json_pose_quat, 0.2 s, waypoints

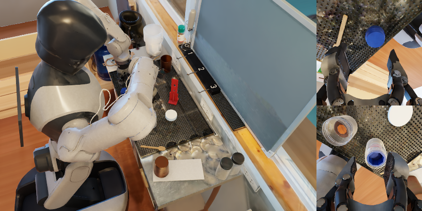R 343 -31 161, 15 13 -98, 61 -79 -1, 50. L 277 194 98, 3 -3 -100, -78 -63 0, 66. Camera 106 -749 1082, 22 58 -78, 93 -36 0
{"right": {"position": [0.343, -0.031, 0.161], "rotation": [0.038, -0.942, -0.321, -0.094], "gripper": 0.050}, "left": {"position": [0.277, 0.194, 0.098], "rotation": [0.006, 0.903, -0.430, 0.017], "gripper": 0.066}}

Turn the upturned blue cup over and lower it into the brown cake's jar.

{"right": {"rotation": [0.038, -0.942, -0.321, -0.093], "gripper": 0.049}, "left": {"position": [0.271, 0.190, 0.093], "rotation": [0.003, 0.902, -0.433, 0.009], "gripper": 0.068}}
